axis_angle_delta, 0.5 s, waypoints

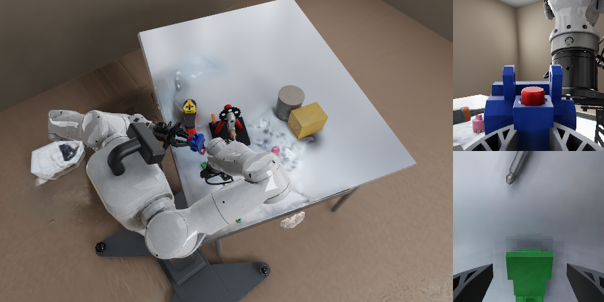R 283 57 46, -2 26 -97, -100 -9 0, 59. L 264 186 135, 52 -85 12, -85 -53 -4, 25. Camera -6 -449 1199, 30 41 -86, 81 -59 0

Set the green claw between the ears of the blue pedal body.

right position: -0.1 0.6 -2.3; rotation: 0.70 0.15 -0.69 0.4; gripper: 6.0
left position: 0.0 0.0 0.0; gripper: 0.0
